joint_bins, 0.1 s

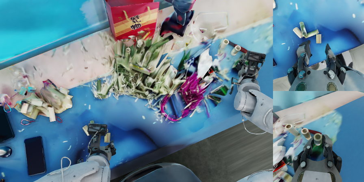R joints -84 -19 49 -81 14 28 -34, 411 -635 55, 76 -55 -34, -58 -81 0, 27. L joints 0 -52 36 -124 -20 54 -2, 319 86 73, 44 -22 -87, -45 -89 0, 46. Camera 226 -12 1148, 22 -10 -97, -40 -91 0

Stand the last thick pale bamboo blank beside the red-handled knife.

128 128 128 128 128 128 128 0 129 128 128 129 128 128 128 97
